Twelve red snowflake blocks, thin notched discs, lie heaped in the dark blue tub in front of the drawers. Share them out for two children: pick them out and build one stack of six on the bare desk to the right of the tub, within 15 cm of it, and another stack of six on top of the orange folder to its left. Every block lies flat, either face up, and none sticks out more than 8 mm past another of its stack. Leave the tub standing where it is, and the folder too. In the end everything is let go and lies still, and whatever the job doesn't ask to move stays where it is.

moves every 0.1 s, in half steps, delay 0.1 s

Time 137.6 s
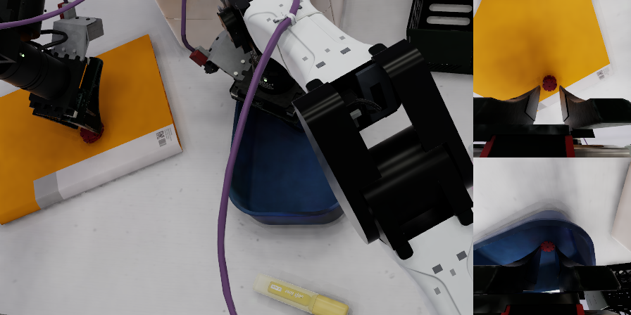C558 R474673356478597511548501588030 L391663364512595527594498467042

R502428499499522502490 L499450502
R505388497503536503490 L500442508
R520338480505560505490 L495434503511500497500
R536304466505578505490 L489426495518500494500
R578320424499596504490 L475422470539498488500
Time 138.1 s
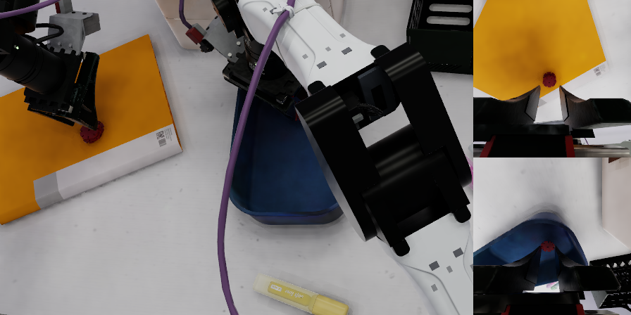C558 R473666358479597515561501579030 L391659364512596526594497467042

R611336393499606502490 L461420446555498481500
R638376363498612499490 L457434445554500483500
R642410362499614498490 L459440475551500487500
R634440370502610499490 L474456505539504492500
R629458375506606500490 L482478506524506496500
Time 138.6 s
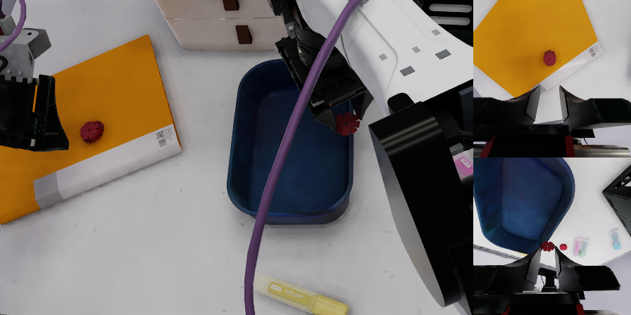C558 R493649338492598517595503530030 L386651351519586546595495469042

R611484387509590498490 L487482509515506500500
R593504401513574499490 L489480511512504501500
R558528437515548500490 L491478510512504501500
R533550463513530499490 L491478510512502501500
R517544490513518499490 L489478510512502501500
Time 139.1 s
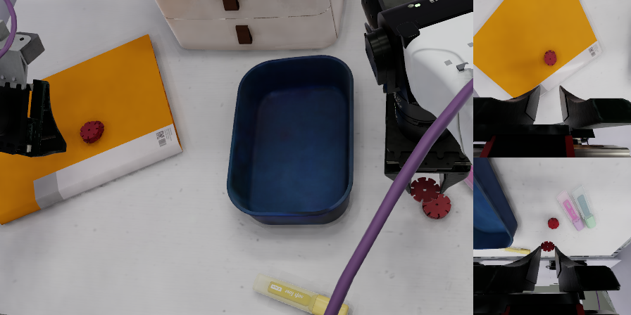C558 R512655318502599515599501483030 L385651351521585549595495468042

R514534504515512498490 L489480510512502501500
R514514510515510498490 L490482508510502503500
R516506509513508497490 L494488507506502502500
R515496504509508496490 L497496503
R513490499505506497490
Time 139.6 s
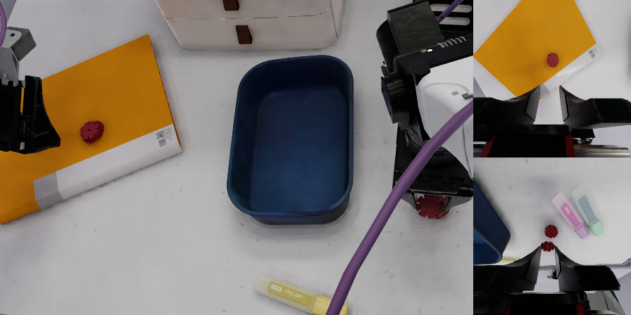C558 R513664318502598520598503479030 L384649352521582553594497467042

R510486492503506497490
R511486490501504496490
R509486488
R509486488
R509486488
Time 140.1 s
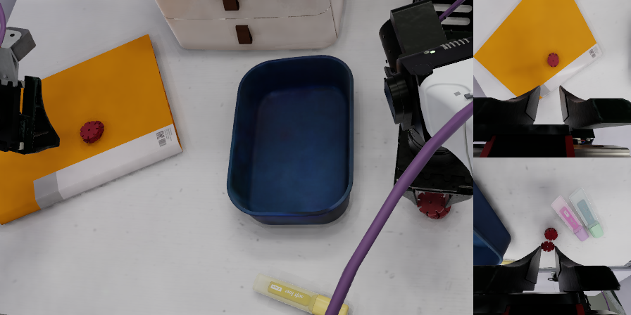C558 R514664319502598521597503478030 L384649352521582553594497466042

R507486488
R505486489
R504488493
R501494496
hold
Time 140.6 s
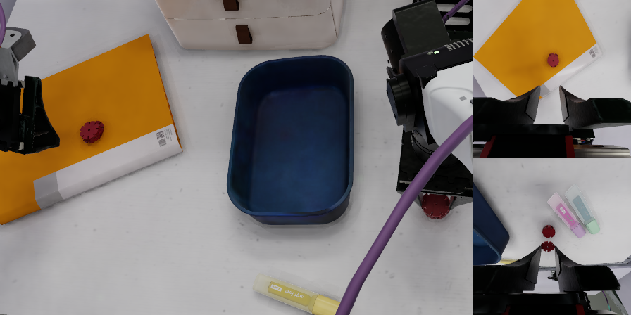C558 R515662318504598522597502476030 L384649352521582553594497466042

hold
hold
hold
hold
hold
hold
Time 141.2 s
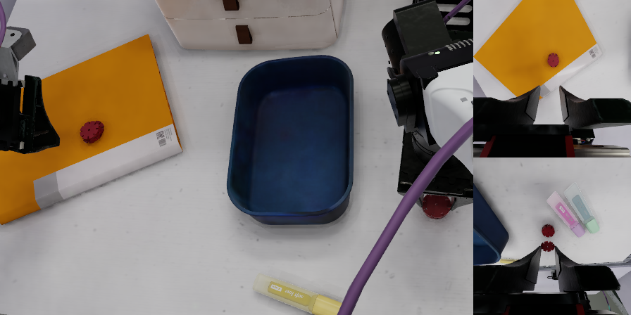C558 R515662317504598521597501476030 L384649352521582553594497466042

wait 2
R502508509504500499490
R502514515507500498490
R504520524509500496490
R506522533514500495490
R504518530512500495490
R502518523507500496490
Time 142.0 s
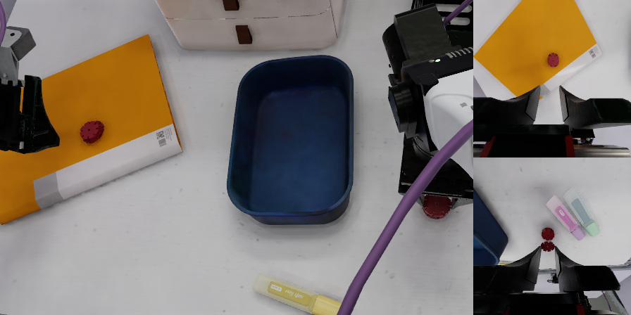C558 R516664319505597525597501476030 L384648352521582553594497466042

R502518517
R501522513
R502526509
R500526508
R500522508
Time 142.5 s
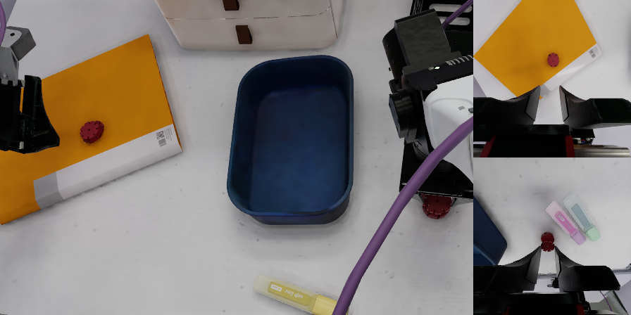C558 R516667320506596526597501476030 L384648352521582553594497466042

R499518510
R499514510
R500512508
R500512508
R500512506
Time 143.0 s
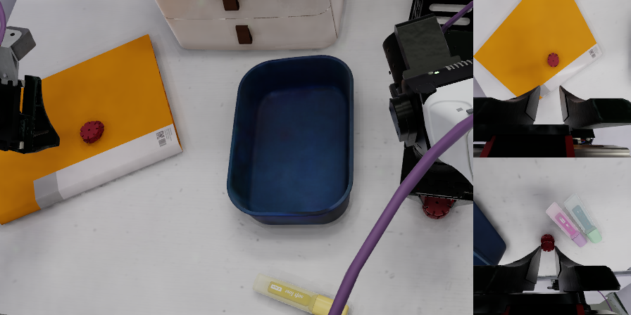C558 R516668321506596527597501476030 L384648352521582553594497466042

R498510506
R499508504
R499504504
hold
hold
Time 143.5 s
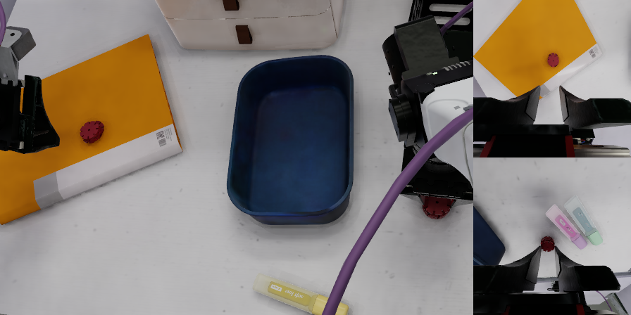C558 R516669321506596527597500476030 L384648352521582553594497466042

hold
hold
R500498500500500500514
R500498500500500500511
R500492500500500500509
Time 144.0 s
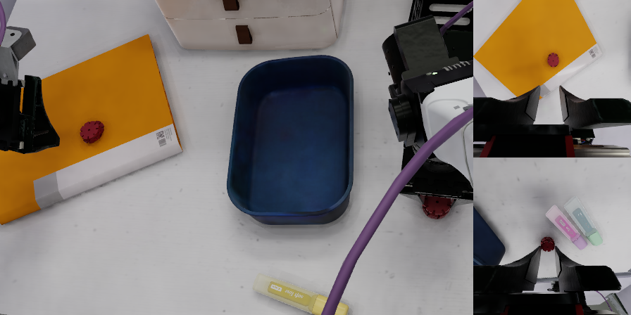C558 R516669321507596527597500475036 L384648352521582553594497466042

R500486500
R500472500
R500460500
R499448502
R498440506
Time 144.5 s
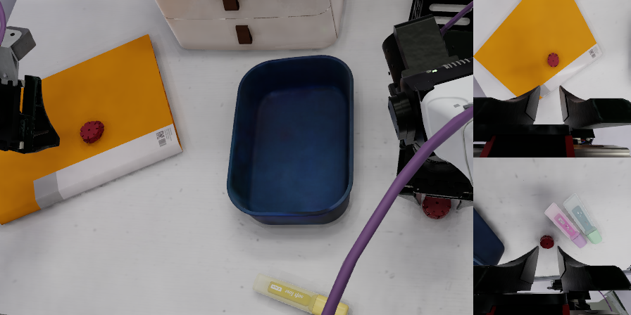C558 R516669321507597525597500475041 L384648352521582553594497466042

R496438501508498500500
R495434497513498499500
R484430473530498496500
R476428450546498492500
R472444433550498491500
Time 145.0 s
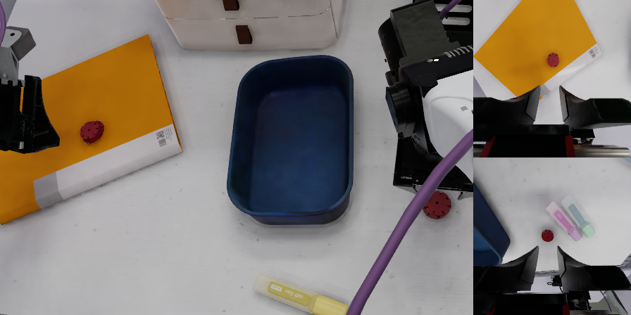C558 R515661319508595531597500477041 L384648352521582553594497466042

R475458438550502493500
R485474463537508493500
R490484475526510497500
R495488488517510498500
R498490491513508499500
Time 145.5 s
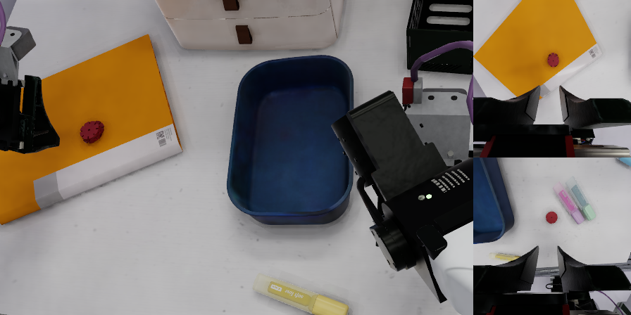C558 R510655307511585551598499480041 L384648352521582553594497466042

R499488498508506500500
R500490500506506502500
R500492500506504502500
R502492501504504501500
R502492501
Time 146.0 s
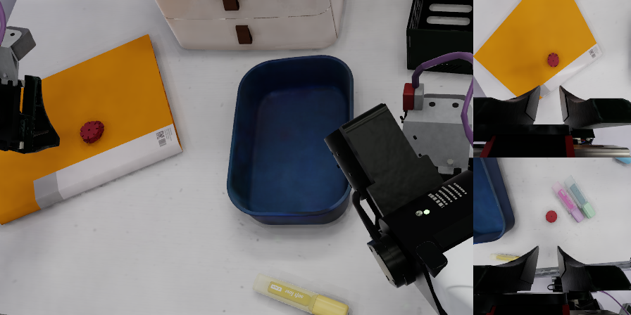C558 R510655306512584553597500478041 L384648352521582553594497466042

R500492500
R500492500
R501492498
R501496498
hold
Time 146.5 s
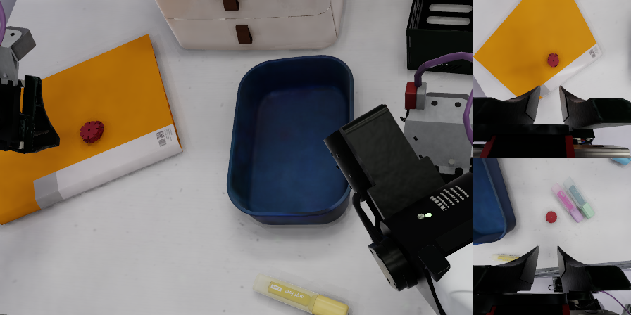C558 R510654307513583555597501477041 L384648352521582553594497466042

hold
hold
L504502501500498500517
L508502502498496499517
L509504506496488499512
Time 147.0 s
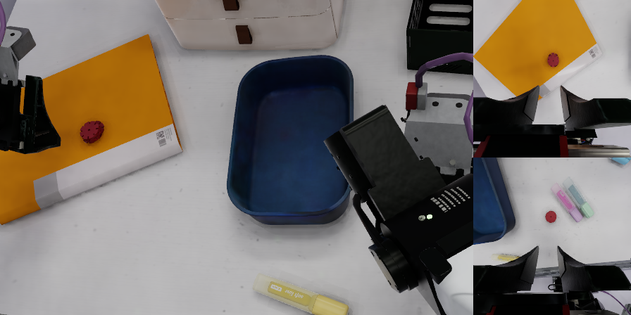C558 R510654306513583554597500476041 L384649352521582553594497466052

L508506510494480498500
L507506514492468498500
L508506515490460499500
L508508515486452498500
L505508514484446498500
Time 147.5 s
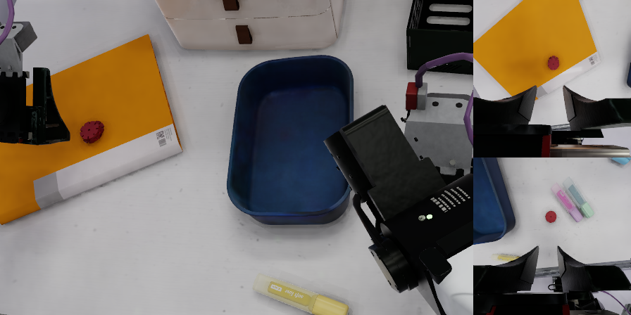C558 R510654306513583554597500476041 L385650354517584552598493479058

L501510511482438497500
L500512508480434499500
L500512506478430498500
L501514504478430498500
L498516499477428500500
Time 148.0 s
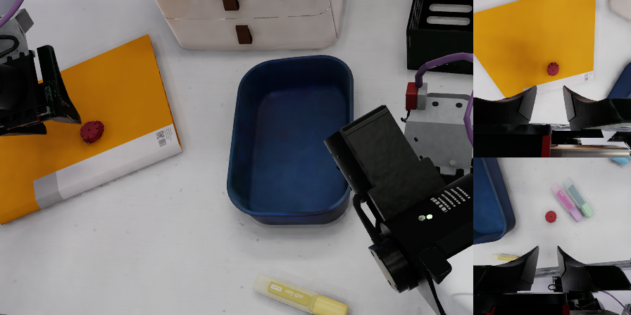C558 R510654306513583554597500476041 L388651358504589546598488513058

L499516498475426500500
L499514496475426500500
L499514496475428502500
L496516491475430502500
L499516489477434502500
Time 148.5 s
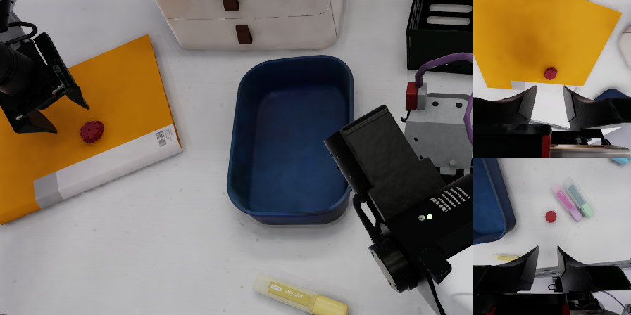C558 R510654306513583554597500476041 L390653361493594533585488552058

L487518488476434504500
L476518489476434504500
L478518490478440504500
L483520487480446505500
L483520485481458507500
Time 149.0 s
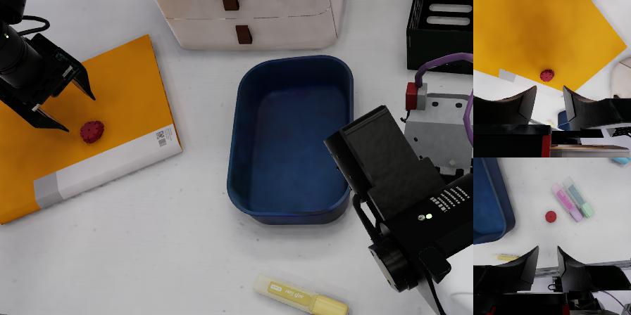C558 R510654306513583554597500476041 L392655363488597519561493579058

L485518486485468508500
L490516485489480510500
L492514483491490510500
L494512484493494511500
L496512482493498511500
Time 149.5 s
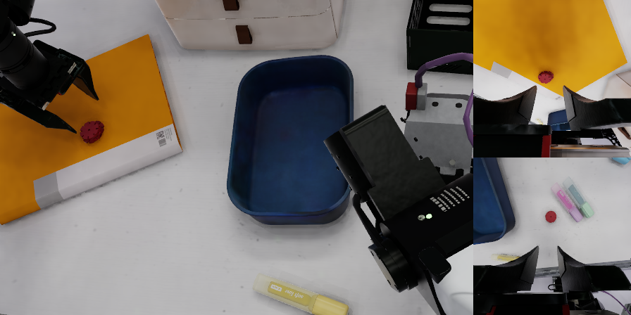C558 R510654306513583554597500476041 L392657364487598513549495587058

L496512482493500511500
L496512482493500511500
L497512481493500511500
L497512481493500511500
L497512481493500511500
L495512480493500511500
L495512480493500511500
L493512481493500511500
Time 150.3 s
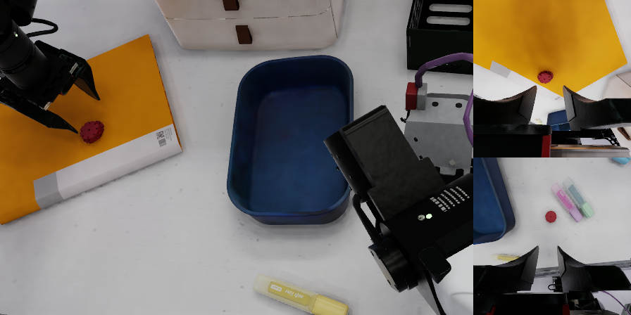C558 R510654306513583554597500476041 L393658364486598513549496587058

L493510481494500509500
L492510485494500507500
L495508488495500503500
L498504493
hold
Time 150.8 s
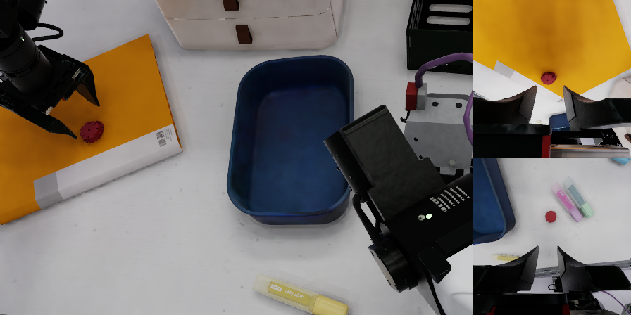C558 R510654306513583554597500476041 L392659362482598511549500587058

hold
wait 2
L496512501
L491524502
L491532502
L494534509
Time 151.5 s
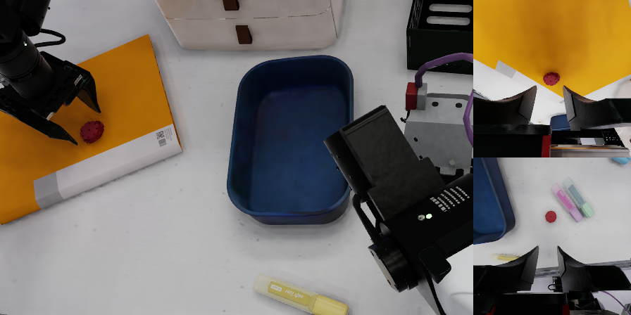C558 R510654306513583554597500476041 L392661360481598508549502587058

L498530514
L498526516507500498500
L497520518507500498500
L498514516507500498500
L498508516
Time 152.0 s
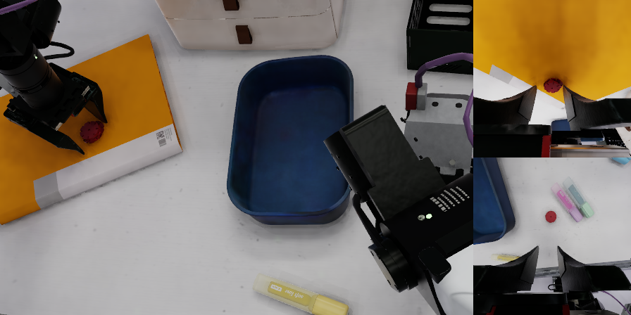C558 R510654306513583554597500476041 L392666359481598507549503587058

L498506514
L498506514
L498506514
L498506514
L498506514
L498504514
L498504514
L498504514
L498504514
L498504514
L498504514
L498504514
L498504514504500499485
L498504514504500499484
L497504512504500499489
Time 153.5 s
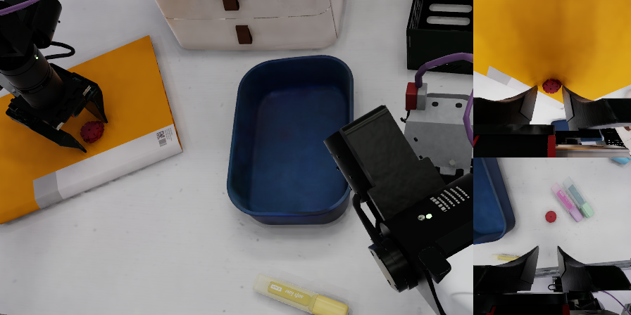C558 R510654306513583554597500476041 L392667360482598509549501587049

L495504503
L496504501
L496504501
L496504501
L496504501498500499493
L496504499498500501493
L496502499498500501494
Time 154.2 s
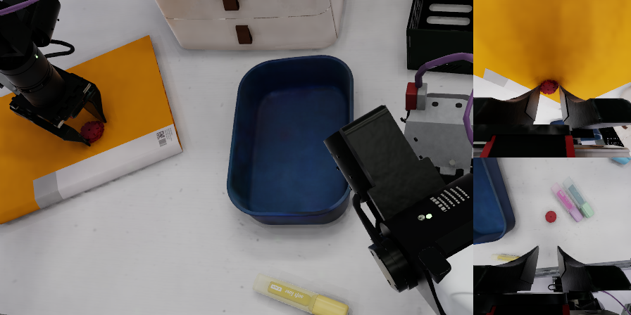C558 R510654306513583554597500476041 L392667362483598511549499587040

L497502497
L495502495
L495502495
L495502495497500503492
L497502495497500503492
L497502497497500503493
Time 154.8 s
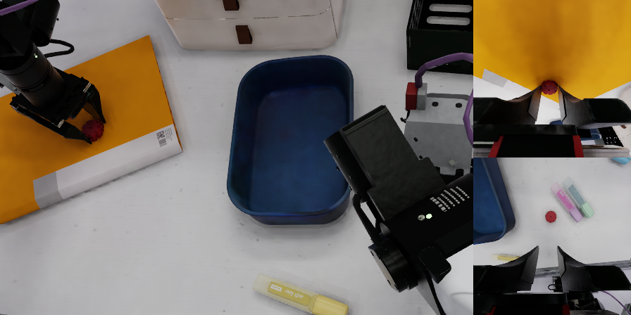C558 R510654306513583554597500476041 L392667362483598511549499587034

L497502497
L497502497
L497502495
L497502495498500501515
L497502497498500501515
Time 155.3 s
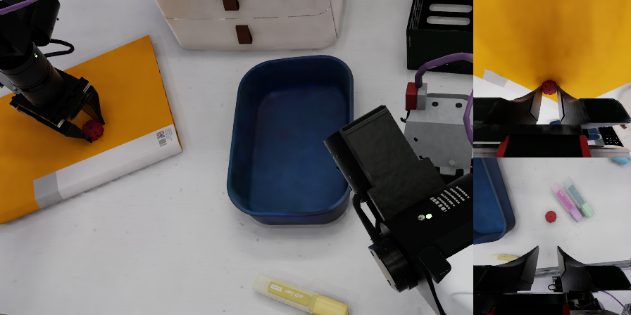C558 R510654306513583554597500476041 L392667362483598511549499587032

L497502497499500502513
L503502505
L503502505
L503502505
L503502505
L503490505
L503478505
L503460505
L502440507
L502426509
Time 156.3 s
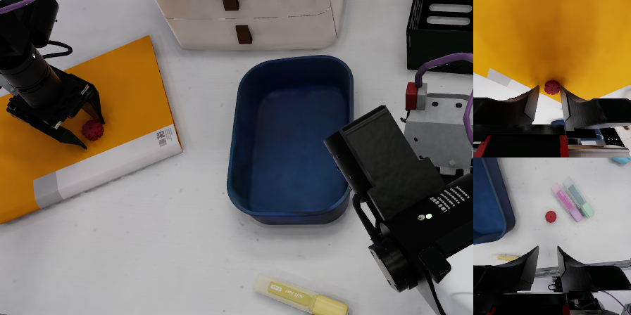C558 R510654306513583554597500476041 L391667360482598508549502587046

L506416508
L510420501507500504500
L516422496511502507500
L534416482522502527500
L551406472534502542500
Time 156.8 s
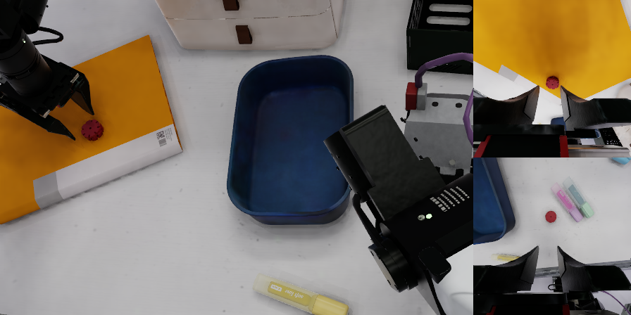C558 R510654306513583554597500476041 L389661361477597507549505587046

L569406465543502547500
L566414455546498545500
L538434465537492533500
L521448475529488522500
L509454484522488512500
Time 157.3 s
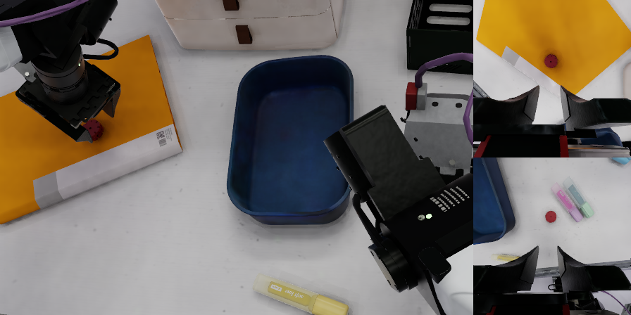C558 R510654306513583554597500476041 L402654355455586524554505584046

L507456483517490505500
L509458484514494502500
L510460484511498499500
L510460486511498497500
L509460488509500496500
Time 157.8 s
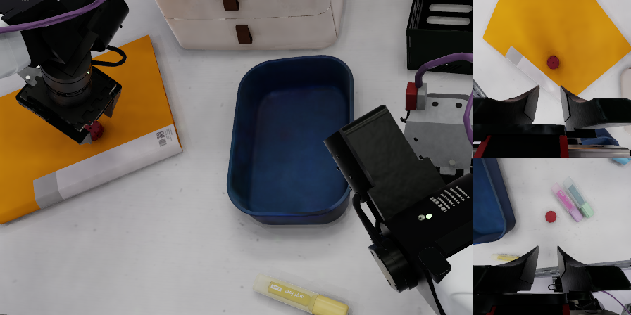C558 R510654306513583554597500476041 L402653354449582525550504587046

L509460488511500497500
L509460488509500496500
L509462490509500496500
L506470493507500496500
L501484498
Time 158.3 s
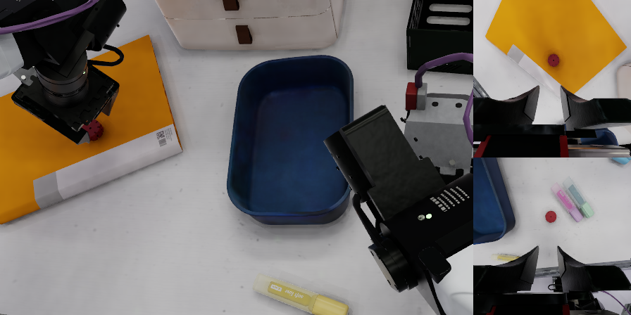C558 R510654306513583554597500476041 L403650353450582528550501587046

L500496500
hold
L500506500
L500504500
L500504500
L500504500
L500504500
L500504500
L501504502
L501504502
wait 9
